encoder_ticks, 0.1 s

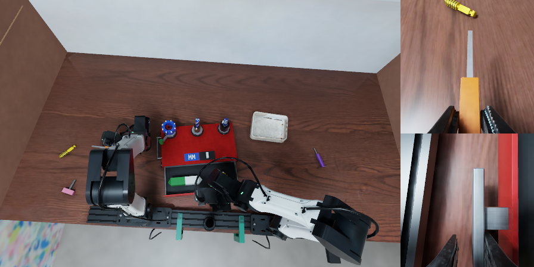R joints 64 78 30 -19 -16 -33, 78 10 44, -7 46 -89, 99 15 0, 20. L joints 4 95 39 -22 -53 -75, 248 413 67, 4 82 -57, 100 -5 -1, 14. Camera -15 52 931, 38 1 -92, 7 -100 1
2779,2931,2389,1829,1869,1678,20,2093,3133,2493,1795,1441,1193,14

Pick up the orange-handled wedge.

2767,2873,2453,1744,1875,1678,20,2093,3133,2493,1795,1441,1193,0
